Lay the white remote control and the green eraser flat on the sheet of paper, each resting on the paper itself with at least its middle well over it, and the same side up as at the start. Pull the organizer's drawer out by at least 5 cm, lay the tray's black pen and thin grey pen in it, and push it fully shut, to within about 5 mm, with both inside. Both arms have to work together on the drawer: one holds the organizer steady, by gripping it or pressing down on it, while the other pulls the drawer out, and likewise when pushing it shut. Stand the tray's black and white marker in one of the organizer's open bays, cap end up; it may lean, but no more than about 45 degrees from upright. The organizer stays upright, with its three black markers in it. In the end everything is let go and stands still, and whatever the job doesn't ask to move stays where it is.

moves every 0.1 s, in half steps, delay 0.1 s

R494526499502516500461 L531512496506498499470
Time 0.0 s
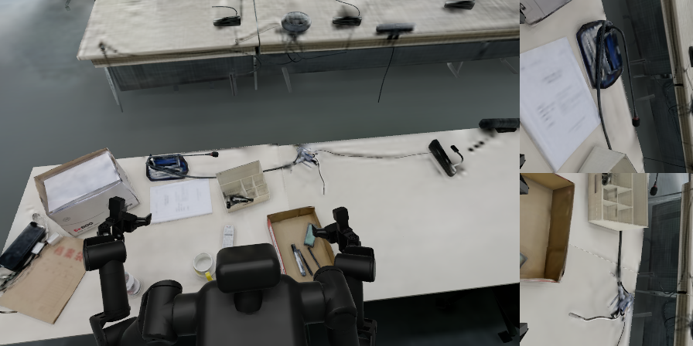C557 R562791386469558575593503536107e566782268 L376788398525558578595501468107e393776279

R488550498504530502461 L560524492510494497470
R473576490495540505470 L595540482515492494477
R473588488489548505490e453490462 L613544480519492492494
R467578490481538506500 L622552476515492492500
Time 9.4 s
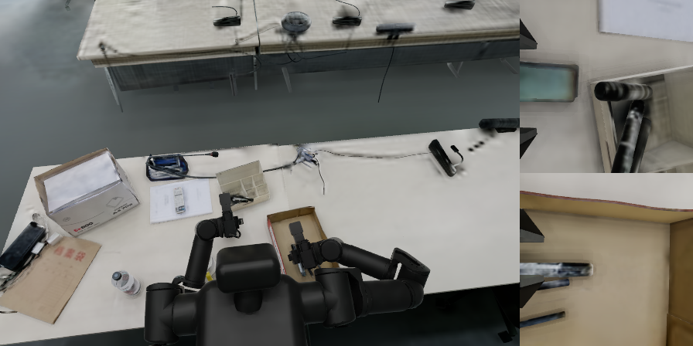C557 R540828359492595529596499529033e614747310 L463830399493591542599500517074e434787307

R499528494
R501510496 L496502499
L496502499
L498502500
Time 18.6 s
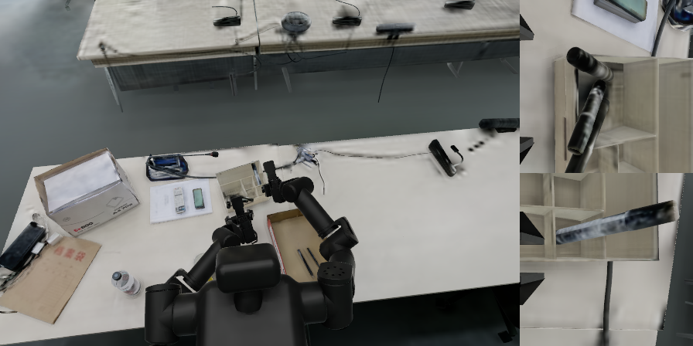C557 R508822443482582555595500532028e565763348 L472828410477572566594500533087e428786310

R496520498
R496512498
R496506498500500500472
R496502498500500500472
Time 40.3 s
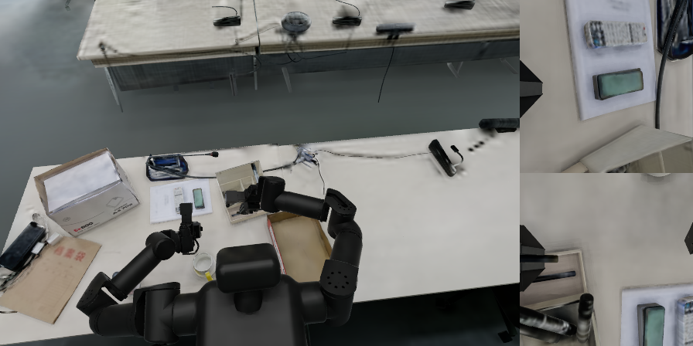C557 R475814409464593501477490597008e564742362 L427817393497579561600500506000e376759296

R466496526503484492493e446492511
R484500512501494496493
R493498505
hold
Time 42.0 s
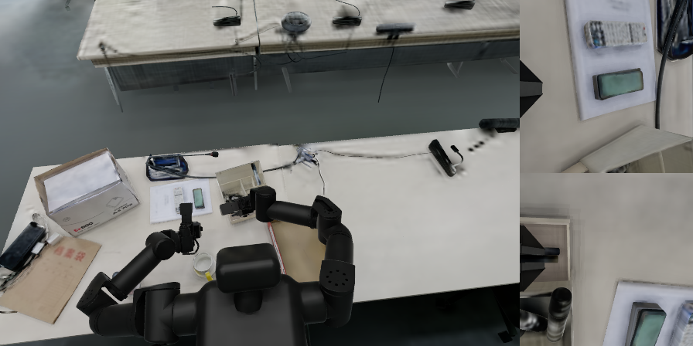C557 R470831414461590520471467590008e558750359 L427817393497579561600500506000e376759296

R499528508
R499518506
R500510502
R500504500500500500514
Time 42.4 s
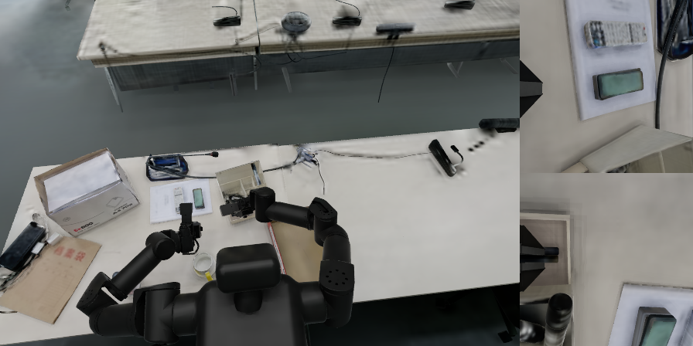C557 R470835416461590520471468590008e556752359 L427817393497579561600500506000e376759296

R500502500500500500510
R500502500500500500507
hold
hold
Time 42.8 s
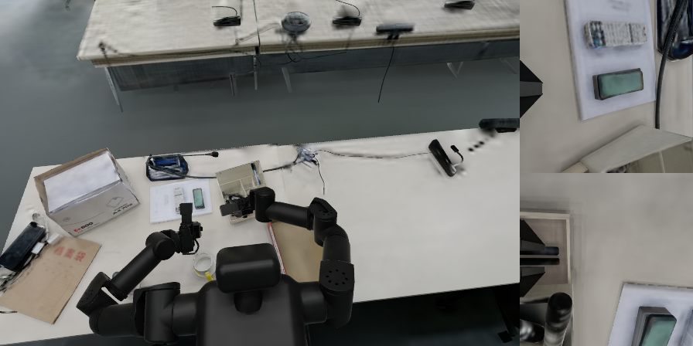C557 R470835416461590520471467590016e556751359 L427817393497579561600500506000e376759296

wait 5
R503474490
R507446481
R506416485
R505404493502502502500
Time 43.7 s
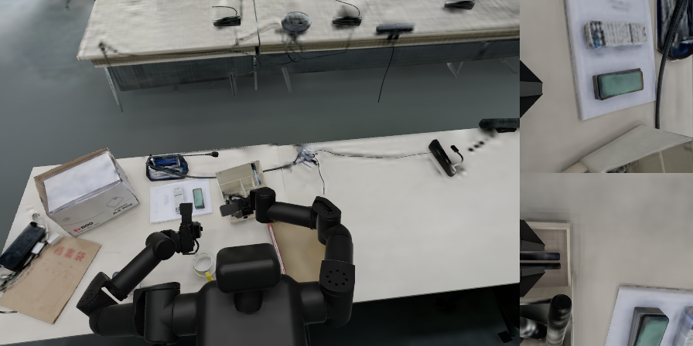C557 R471827412462590519471468590016e560749359 L427817393497579561600500506000e377760296

R515418510499518508511 L536508505
R525438523496532512511 L573514510
R538458535496546514508 L614522511500498498500
R541466540494552517500 L627524514
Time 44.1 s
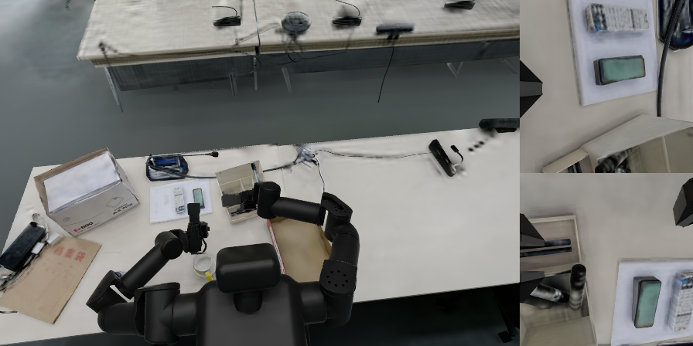C557 R476814416461588527493468595027e565748358 L439820395495579561600501508000e386768300

R543478538494550517500e510544471 L641526514500498498500
R542484536494548517500e502548470 L639526516e620564538
R537492529494548517500 L627524512498498498500e615552529
R536492533494548517500 L614522511
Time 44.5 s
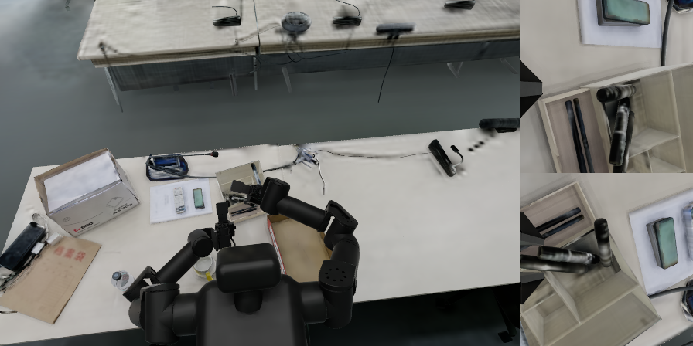C557 R487811425464585539536474590027e565757353 L469826398494579561600500510000e408780308

R538496533492550517500 L584516509500498500500
R542498536492552517500 L558510505
R536502533493548519500 L526506503
R537506529494546517500 L508502503
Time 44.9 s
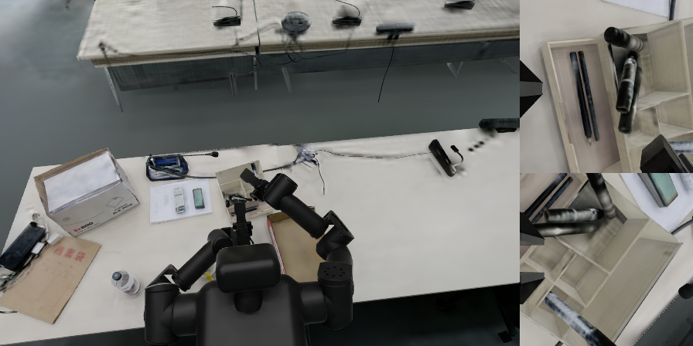C557 R494810432469583547564482574027e560765348 L479828398494579561599500510000e418783311

R542514532492552517500
R545518538491556521500
R546530536491552519500e458520482
R542536532494548517500e467512488
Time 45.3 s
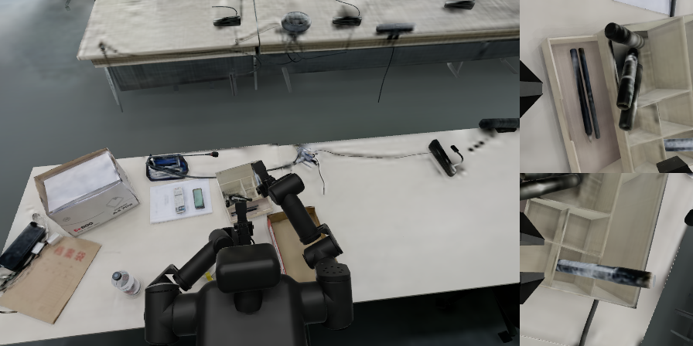C557 R503815439479582553589494545027e550771343 L479828399494579561599500510000e418783311

R527536522496532512500
R513540510495518507500
R505536505498508504500
R504530502e522498503
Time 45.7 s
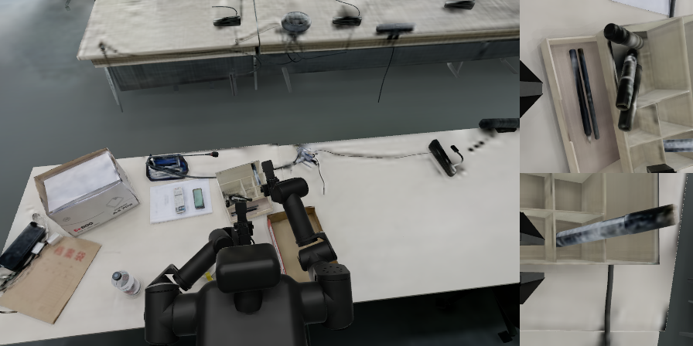C557 R507822442483582555595500530027e547772341 L479828399493579561599500510000e418783311

R502518500e529494506
R512508504
R503498506502500498472
R501496504500500500472
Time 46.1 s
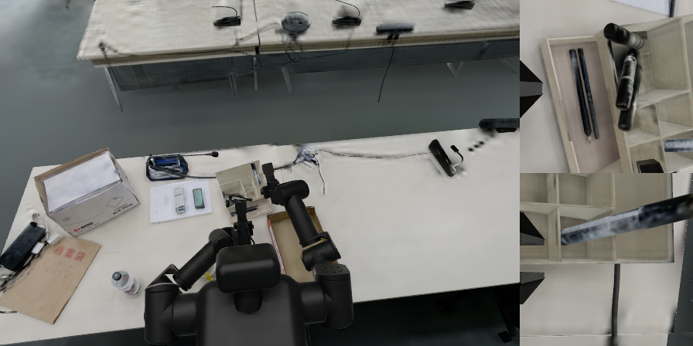C557 R507826442483582554595500530016e550772342 L479828399494579561599500510000e418783311

R503494504500500500484
R503494504
R503496504
R504496502
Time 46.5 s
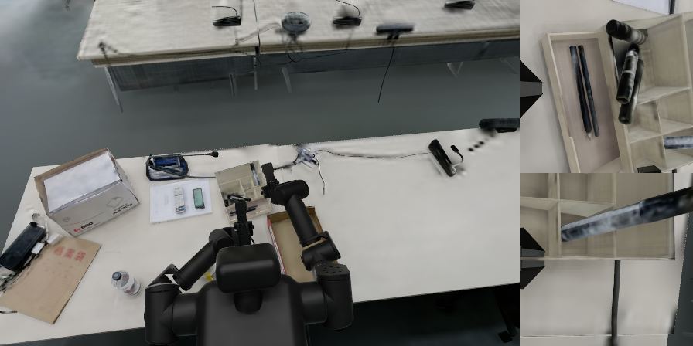C557 R507825442483582554595500530004e550772342 L479828399494579561599500510000e418783311

R502496502
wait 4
L496524503
L493548509
L486546512
L488534519
L486516530
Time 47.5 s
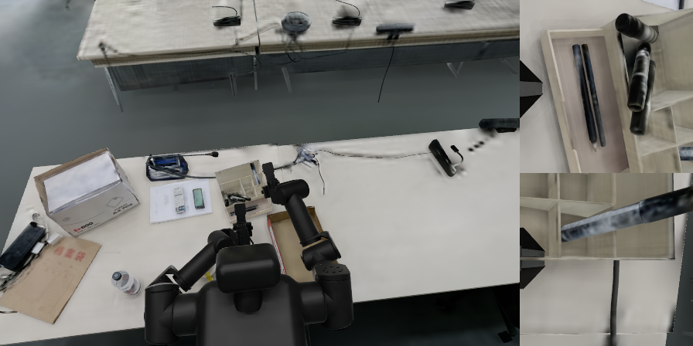C557 R507825442483582554595500530004e550772342 L477836402494579561599500510000e419783312

L485504536
L485498540
L486498543
L487498539
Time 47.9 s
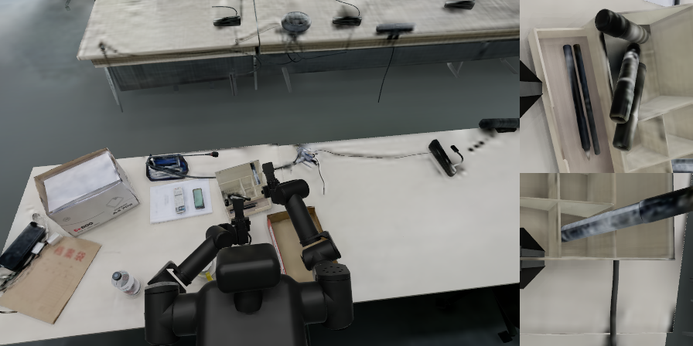C557 R507825442483582554595500530003e550772342 L474837410494579561599500510000e419781316

L487498535
L488498531
L488498529
L491498525e495484524
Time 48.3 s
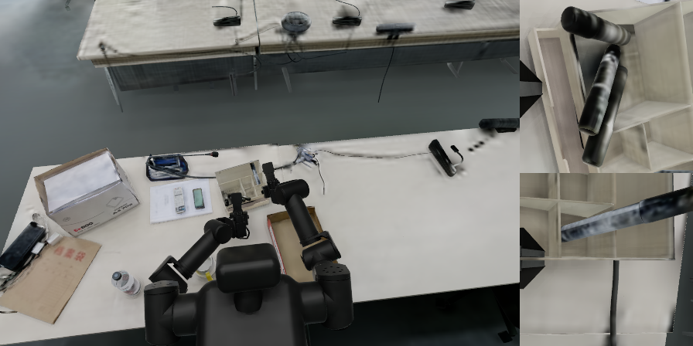C557 R507825442483582554595500530003e550772342 L472837416494579561599500510000e420779321

L491498521e493484523
L490500517
L492500513
L495500507
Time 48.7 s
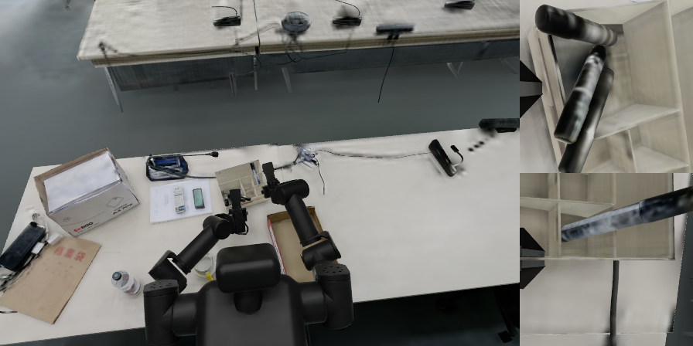C557 R507825442483582554595500530003e550772342 L471837420494579561599500510000e420777324

hold
hold
hold
R500502500500500500525 L507486477
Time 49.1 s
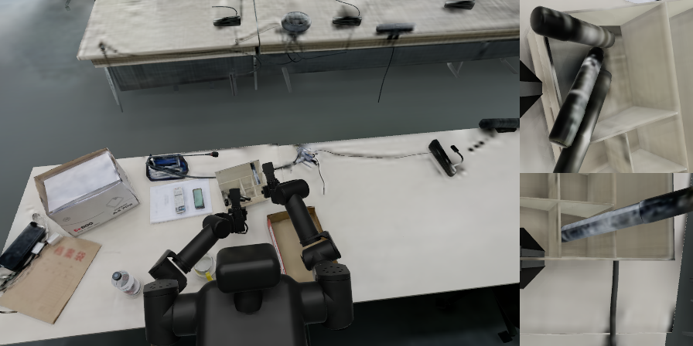C557 R507825442483582554595500530003e550772342 L471836420493579561599500510000e419778323

R500502500500500500525 L512474453
R500476498500500500519 L508452439500500500540
R502452498502500500505e519490511 L499436433500500500540
R522434499512500504523e549502494 L492424436500502498540
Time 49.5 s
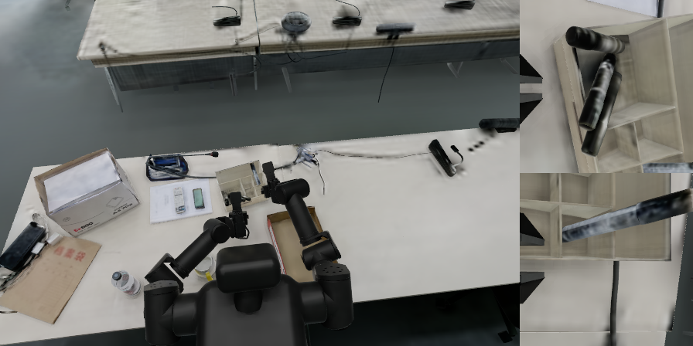C557 R507820442482582555595501530027e553772341 L472827409493579561599501511029e415779319

R551436495520500505523 L488424438500502498521
R558450487521500507514 L487440458502500498509
R556460485521500507500 L494462471
R544476486516500504500 L496482483e502506486
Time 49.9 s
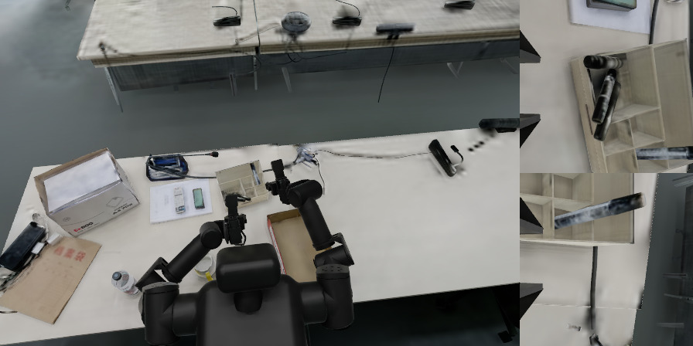C557 R518808441479571567595500530049e564774336 L470815399494579561599500510050e410779314

R530486488510500503500e544504473 L499494494e507506491
R511494493e526498489
R506502497
R496504498
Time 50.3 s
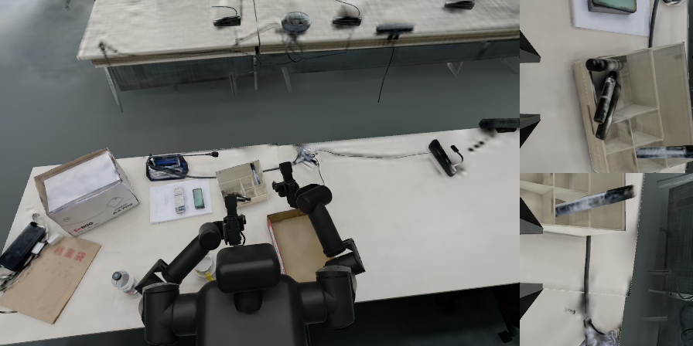C557 R522806440478568570595500530049e570775332 L470814399494579561599500510050e410780313

R498504498
hold
hold
hold
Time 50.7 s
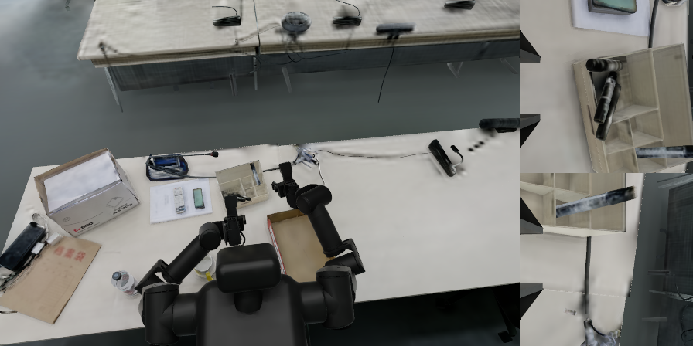C557 R521806439478568570595500530049e570775332 L470814399494579561599500510050e410780312

hold
hold
hold
hold
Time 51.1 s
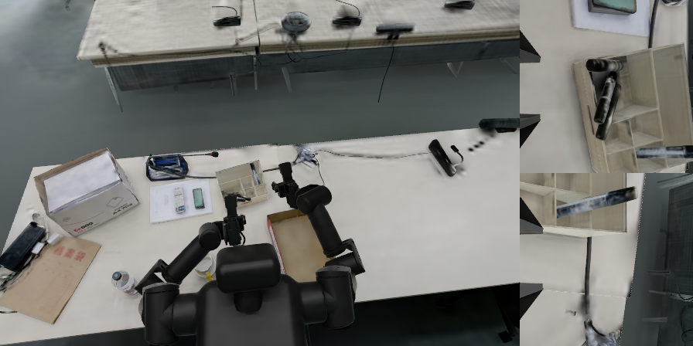C557 R521806439478568570595500530049e570775332 L470814399494579561599500510050e410780312

hold
hold
hold
hold
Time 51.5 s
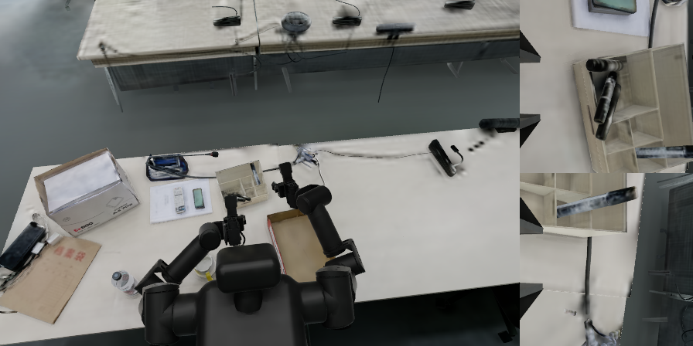C557 R521806439478568570595500530049e570775332 L470814399494579561599500510050e410780312

done
